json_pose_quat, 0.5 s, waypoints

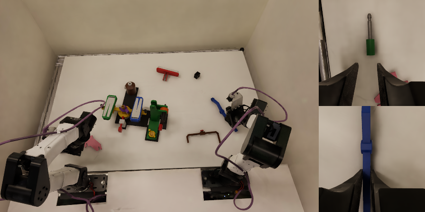R 291 -376 19, 67 31 -68, 44 -90 1, 12. L 142 359 52, 2 65 -76, 100 -6 -3, 32. Camera -169 -24 945, 51 -1 -86, -4 -100 -1
{"right": {"position": [0.291, -0.376, 0.019], "rotation": [0.085, -0.892, -0.207, -0.394], "gripper": 0.012}, "left": {"position": [0.142, 0.359, 0.052], "rotation": [0.246, -0.686, -0.640, -0.242], "gripper": 0.032}}

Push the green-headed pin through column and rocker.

{"right": {"gripper": 0.000}, "left": {"position": [0.160, 0.370, 0.037], "rotation": [0.136, -0.709, -0.670, -0.172]}}
